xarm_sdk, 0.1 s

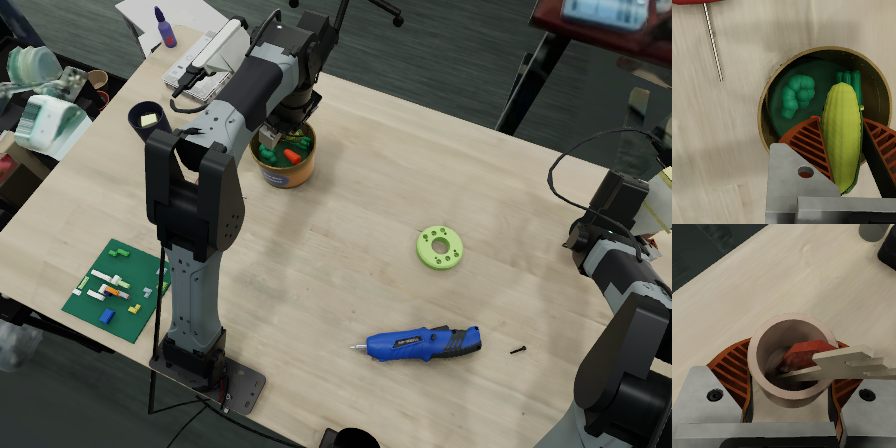R 545 -362 73, 61 -58 -54, -68 -73 0, 58. L 438 307 129, 15 27 -95, 98 -18 10, 33. Camera 4 10 796, 40 17 -90, 41 -91 1
right.set_servo_cartesian([545.0, -361.5, 72.7, 179.6, -57.1, -42.9])
right.set_gripper_position(457)
left.set_servo_cartesian([437.7, 307.3, 128.8, 174.2, -16.9, 81.1])
left.set_gripper_position(256)

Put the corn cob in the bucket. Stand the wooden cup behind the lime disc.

right.set_servo_cartesian([537.0, -276.7, 77.3, 177.8, -56.4, -24.8])
right.set_gripper_position(371)
left.set_servo_cartesian([443.5, 311.3, 130.9, 172.5, -16.4, 84.1])
left.set_gripper_position(0)
